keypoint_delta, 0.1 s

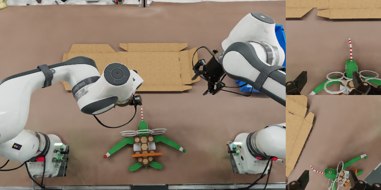R 242 743 321, -27 94 -19, 50 -3 -86, 76. L -81 798 252, -1 100 3, 100 1 3, 85. Camera 1036, 0 93 36, 100 0 0

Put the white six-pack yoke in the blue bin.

R481511470504498509483503512 L518518471496498500507500496
